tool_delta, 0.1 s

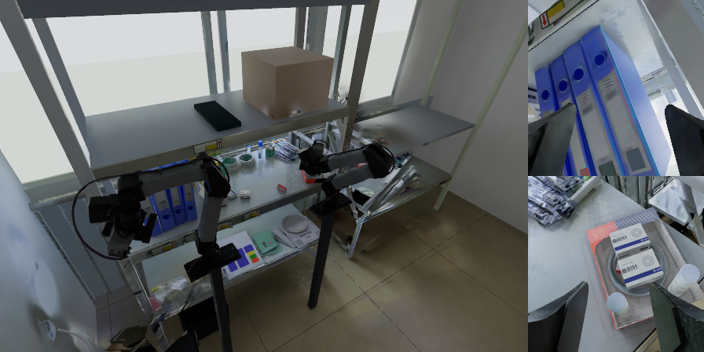R 252 805 1227, 17 30 94, 96 14 -22, 62. L -448 682 681, -34 88 32, -94 -34 -8, 87. Camera 901, 0 58 82, 100 0 0

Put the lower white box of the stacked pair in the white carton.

R528498488514491481501 L492487506492508530500
